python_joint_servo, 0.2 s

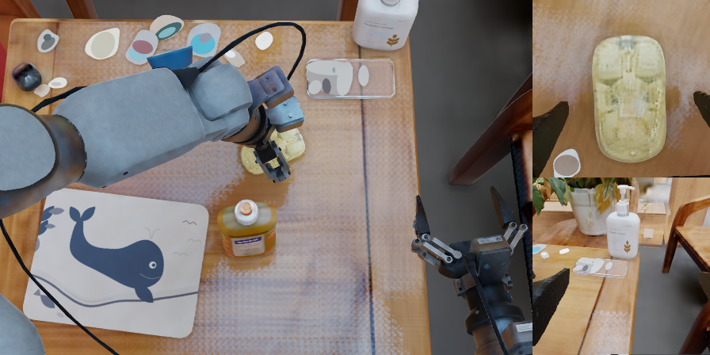R joints -101 77 34 127 12 -10 -4, 424 -212 203, 96 13 -25, 13 -99 -1, 100. L joints -27 -75 104 -69 -88 29 15, 550 28 16, 11 -24 -97, -91 -42 0, 95. Camera 153 39 1150, 29 0 -96, 0 -100 0
right.servo_j([-1.764, 1.347, 0.599, 2.218, 0.214, -0.179, -0.066])
right.gripper.move(0.100)
left.servo_j([-0.469, -1.311, 1.819, -1.206, -1.542, 0.504, 0.265])
left.gripper.move(0.095)

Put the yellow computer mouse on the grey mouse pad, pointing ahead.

left.servo_j([-0.471, -1.324, 1.841, -1.201, -1.565, 0.483, 0.254])
left.gripper.move(0.054)
